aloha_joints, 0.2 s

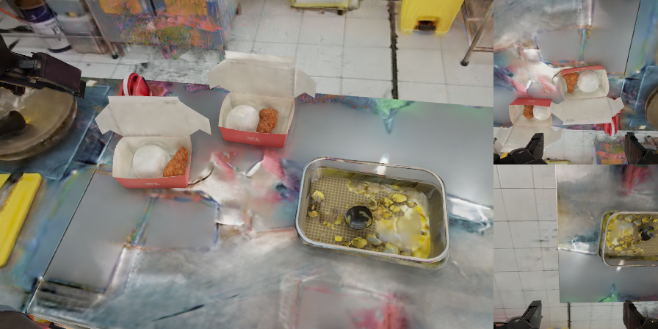R joints 47 -123 110 -94 -72 -39, 384 -366 417, 43 4 -90, -1 100 4, 87. L joints 73 -127 112 -102 -82 -16, 364 373 432, 47 0 -88, -3 100 -1, 87. Camera 71 5 769, 52 19 -83, 20 -97 -9
[1.275, -2.225, 1.963, -1.775, -1.427, -0.278, 1.00, 0.822, -2.142, 1.915, -1.644, -1.250, -0.687, 0.99]

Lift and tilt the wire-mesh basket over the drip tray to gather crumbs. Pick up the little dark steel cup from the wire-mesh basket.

[1.275, -2.225, 1.963, -1.775, -1.427, -0.278, 1.00, 0.982, -1.857, 1.922, -1.690, -1.311, -0.567, 0.99]
